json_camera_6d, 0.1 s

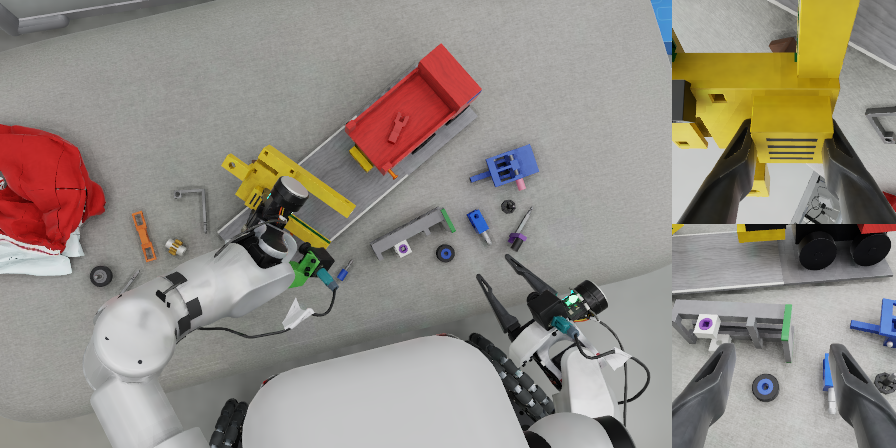R 205 60 894, -54 -74 41, 82 -56 6, 41. L -95 -23 938, -9 -48 87, -53 76 37, 28. Camera 1023, 1 -9 -100
{"right": {"position": [0.205, 0.060, 0.894], "rotation": [-0.188, -0.366, -0.911, 0.824, -0.564, 0.057], "gripper": 0.041}, "left": {"position": [-0.095, -0.023, 0.938], "rotation": [0.842, 0.429, 0.326, -0.531, 0.764, 0.366], "gripper": 0.028}}

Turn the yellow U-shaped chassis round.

{"right": {"position": [0.205, 0.060, 0.894], "rotation": [-0.188, -0.366, -0.911, 0.824, -0.564, 0.057], "gripper": 0.041}, "left": {"position": [-0.100, -0.028, 0.943], "rotation": [0.925, 0.222, 0.308, -0.330, 0.873, 0.359], "gripper": 0.000}}
